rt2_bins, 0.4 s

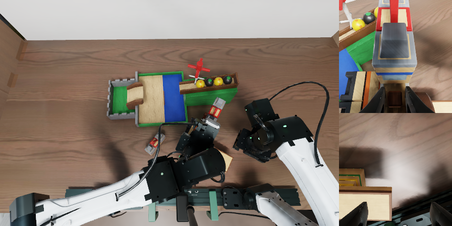R 166 -214 145, -1 0 -100, -47 -88 1, 57. L 200 -59 242, 71 -41 -57, -49 -87 1, 20. Camera 60 37 806, 34 2 -94, 0 -100 -2

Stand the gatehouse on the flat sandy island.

0 128 128 128 128 128 128 94 128 128 128 128 128 128 201
